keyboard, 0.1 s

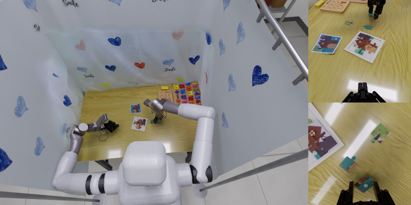R 2 1265 564, -3 100 3, 74 0 67, 40. L -300 1238 515, 79 54 29, 35 1 -94, 0. Camera 1302, -2 87 50, 100 2 0

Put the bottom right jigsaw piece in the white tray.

R> a22 r1 s8 e2 j1 x7
